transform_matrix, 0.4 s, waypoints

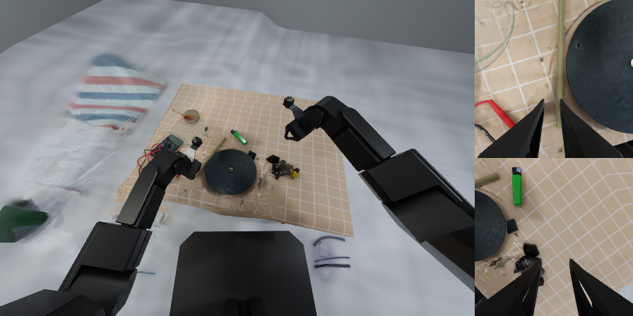R 600 -185 113, 27 21 -94, 64 -77 0, 45. L 503 186 24, 34 -20 -92, -52 -86 -1, 24. Base. Camera 215 26 592, 50 -1 -86, -1 -100 0
right matrix: 0.724 0.636 0.265 0.600 0.599 -0.771 0.215 -0.185 0.341 0.003 -0.940 0.113; gripper: 0.045
left matrix: 0.783 -0.519 0.343 0.503 -0.479 -0.855 -0.199 0.186 0.397 -0.009 -0.918 0.024; gripper: 0.024
base: 0.000 0.000 0.000

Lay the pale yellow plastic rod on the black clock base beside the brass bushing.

right matrix: 0.723 0.637 0.266 0.600 0.600 -0.771 0.215 -0.185 0.342 0.004 -0.940 0.114; gripper: 0.046
left matrix: 0.786 -0.526 0.326 0.497 -0.486 -0.850 -0.202 0.182 0.383 0.001 -0.924 0.017; gripper: 0.000
